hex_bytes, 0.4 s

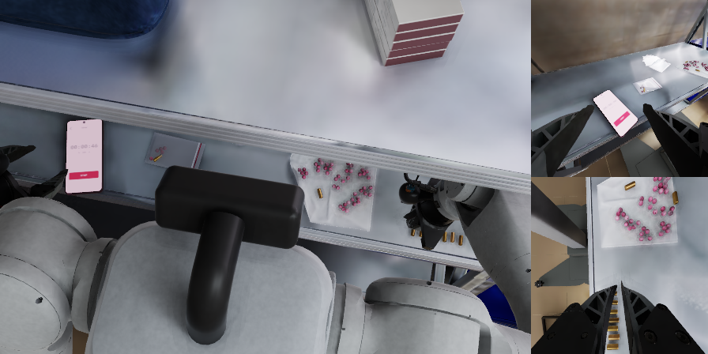R 272 1206 346, -24 97 5, 24 1 97, 13. L -390 1093 422, 46 59 66, 82 0 -57, 82. Camera 1232, 0 94 34, 100 0 0

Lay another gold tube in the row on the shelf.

9E894386A81F89A7B0DB6800800800800800800000
